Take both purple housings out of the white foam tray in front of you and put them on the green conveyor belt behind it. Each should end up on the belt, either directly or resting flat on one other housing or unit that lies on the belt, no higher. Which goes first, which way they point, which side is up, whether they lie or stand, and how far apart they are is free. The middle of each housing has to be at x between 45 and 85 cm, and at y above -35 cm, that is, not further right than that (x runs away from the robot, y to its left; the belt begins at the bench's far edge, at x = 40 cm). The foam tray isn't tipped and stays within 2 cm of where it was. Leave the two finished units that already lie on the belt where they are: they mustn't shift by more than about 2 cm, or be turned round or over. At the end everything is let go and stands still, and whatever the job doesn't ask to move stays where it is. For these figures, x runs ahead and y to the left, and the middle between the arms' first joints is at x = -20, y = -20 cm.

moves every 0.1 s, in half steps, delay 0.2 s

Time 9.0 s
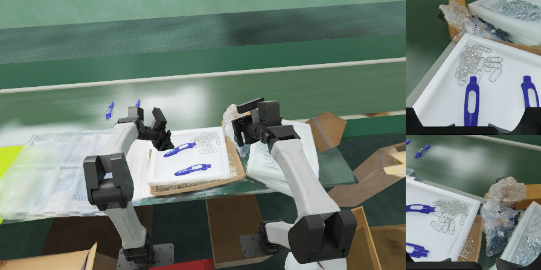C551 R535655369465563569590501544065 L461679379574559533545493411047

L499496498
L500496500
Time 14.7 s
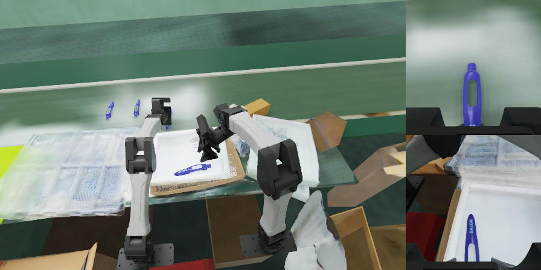C551 R492674357421557478478506597050 L443709442502562579600500497021

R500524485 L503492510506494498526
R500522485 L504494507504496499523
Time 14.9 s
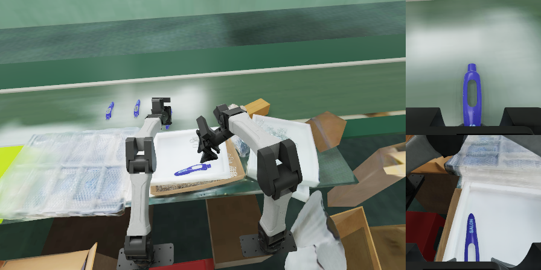C551 R492675357420556478477505597050 L443709443502560580600501497022

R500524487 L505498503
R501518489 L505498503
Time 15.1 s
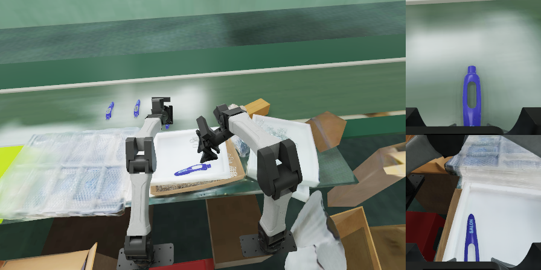C551 R492675357420556478477505597050 L443708443502560580600501497045

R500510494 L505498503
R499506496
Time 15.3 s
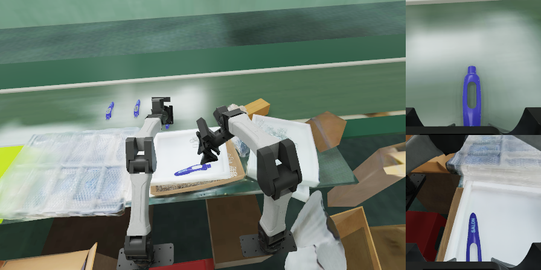C551 R492677356421556477476507597050 L443708444502559580600500498046

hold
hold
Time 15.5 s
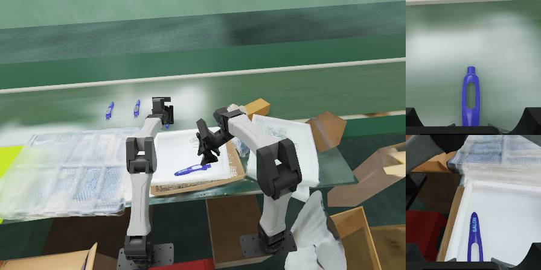C551 R492678355421556476476507597050 L443708444501559581600500499046

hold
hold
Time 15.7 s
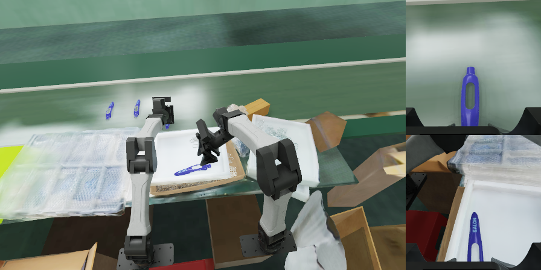C551 R492678355421556476475507597050 L444708444501559581600500499046

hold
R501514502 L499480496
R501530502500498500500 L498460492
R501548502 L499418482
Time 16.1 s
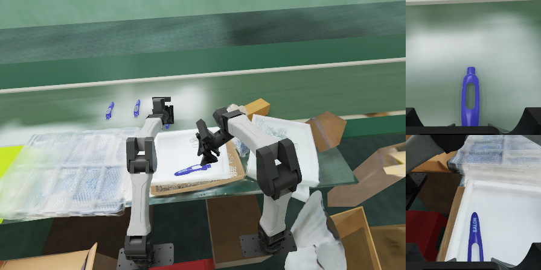C551 R492678355421556476475506597050 L443708444501559581600500499046

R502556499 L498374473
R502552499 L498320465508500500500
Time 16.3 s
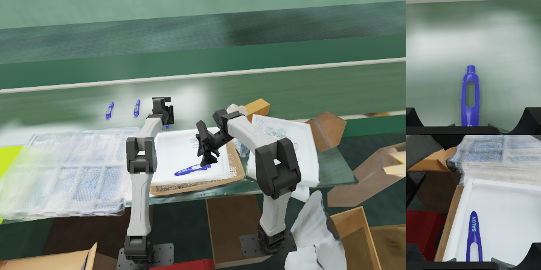C551 R492681355421556476475507597050 L443709443501561579600500499046

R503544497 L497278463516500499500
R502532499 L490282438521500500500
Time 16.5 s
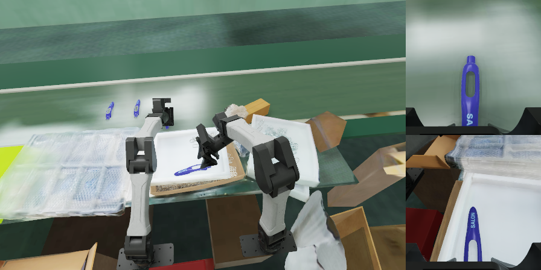C551 R492686356421556475475507596050 L443708439501566575600500499046

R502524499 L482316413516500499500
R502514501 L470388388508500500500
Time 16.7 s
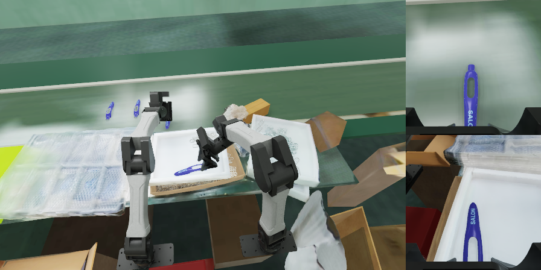C551 R492690355421556475474507596050 L443693436501563577600500499046

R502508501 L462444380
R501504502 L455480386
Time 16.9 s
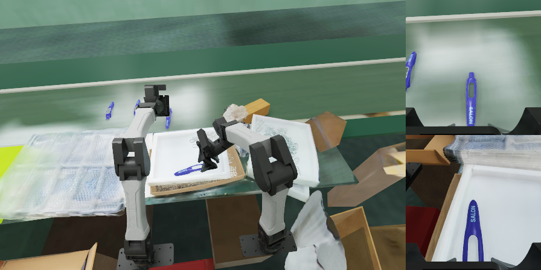C551 R492692355421556475474507596050 L443679429501560580600500499046

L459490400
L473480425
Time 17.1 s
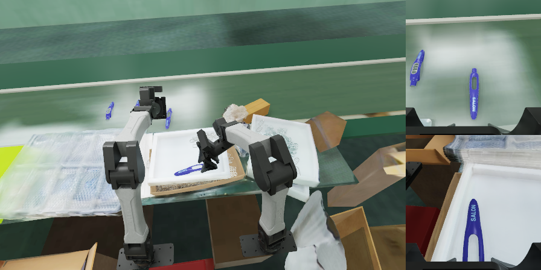C551 R492692355421556475474507596050 L440677420499559581600500501046

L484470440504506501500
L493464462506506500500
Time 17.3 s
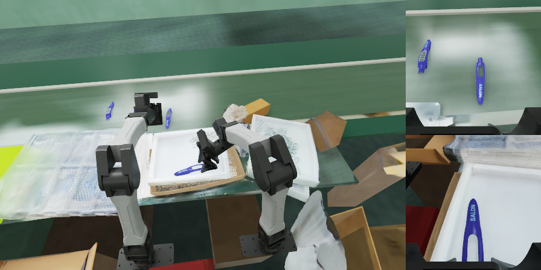C551 R492693355421556475474507596050 L436679413498561579600500502046

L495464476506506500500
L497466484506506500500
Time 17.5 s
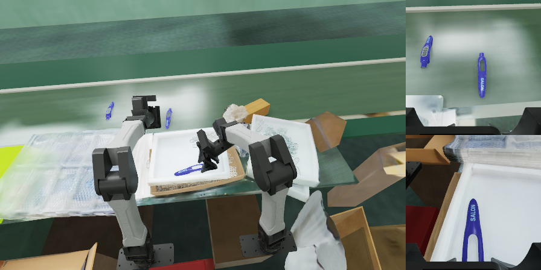C551 R492693355421556475474507596050 L436679410498562579600500502046

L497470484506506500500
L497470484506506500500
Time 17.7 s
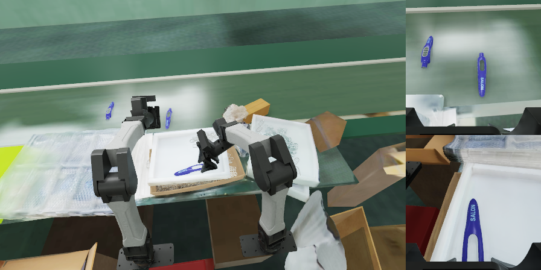C551 R492693355421556475474507596050 L436679409499561579600500502046

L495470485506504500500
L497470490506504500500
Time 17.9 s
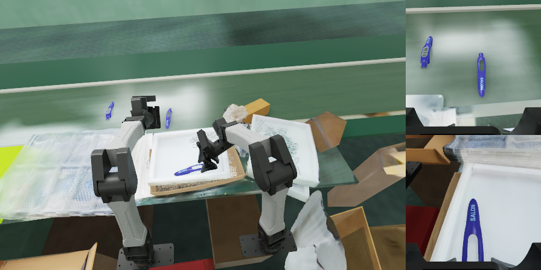C551 R492693355421556475474507596050 L436679409499561579600500501046

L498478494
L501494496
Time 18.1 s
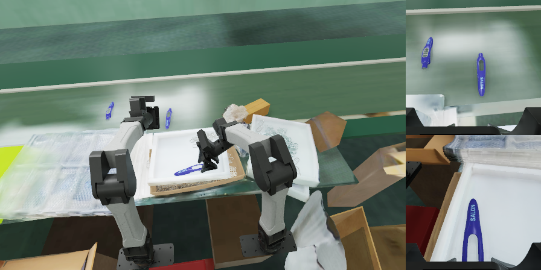C551 R492693355421556475474507596050 L435676408500560580600500500046

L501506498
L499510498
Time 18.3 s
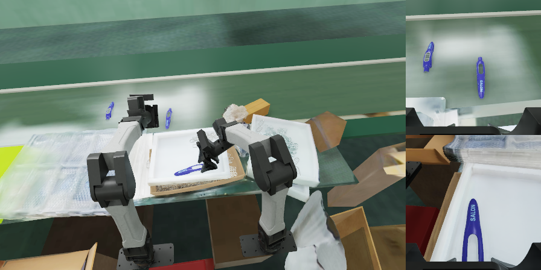C551 R492693355421556475474507596050 L435674407501558581600500499046

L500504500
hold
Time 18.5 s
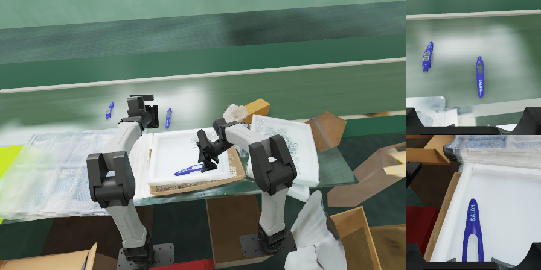C551 R492693355421556475474507596050 L435674407501559581600500499046

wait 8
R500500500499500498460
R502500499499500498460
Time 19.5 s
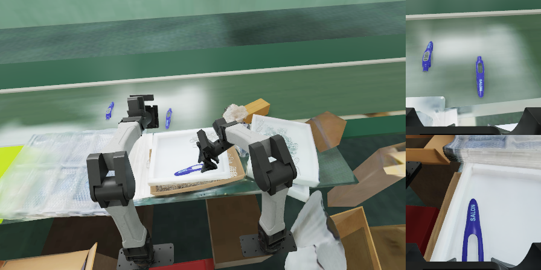C551 R492693355421556475474507596050 L435674407501559581600500499046

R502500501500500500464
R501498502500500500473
